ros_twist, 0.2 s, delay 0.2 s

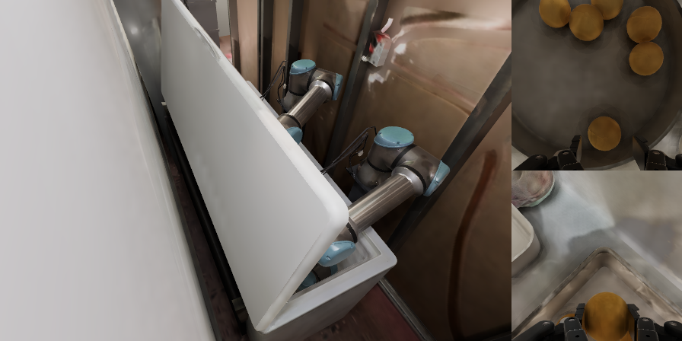R 321 -13 96, -19 -25 -95, -66 74 -6, 46. L 414 452 72, 0 0 -100, -98 -19 0, 58. Camera 769 695 1471, -31 -59 -75, -89 46 0

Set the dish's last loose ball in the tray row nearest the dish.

right_twist: {linear: {x: -0.012, y: -0.012, z: -0.051}, angular: {x: 0.00, y: 0.00, z: 0.00}}
right_gripper: {position: 0.006}
left_twist: {linear: {x: 0.003, y: 0.000, z: -0.050}, angular: {x: 0.00, y: 0.00, z: 0.00}}
left_gripper: {position: 0.063}
